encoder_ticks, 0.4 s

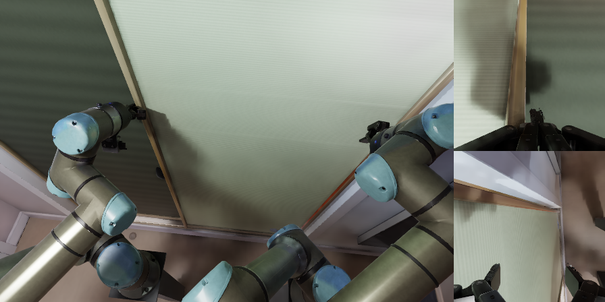R joints 43 -131 110 -83 -75 -129, 317 -341 923, 34 0 -94, -94 9 -34, 79. L joints 56 -135 130 -129 -65 -23, 411 321 921, 76 1 -64, 0 100 1, 0. Camera -97 2 1578, 51 3 -86, 10 -99 2
2542,558,3294,1101,1192,578,79,2687,508,3523,578,1309,1791,0

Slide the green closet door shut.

2542,558,3294,1101,1192,578,79,2671,504,3521,587,1317,1778,0
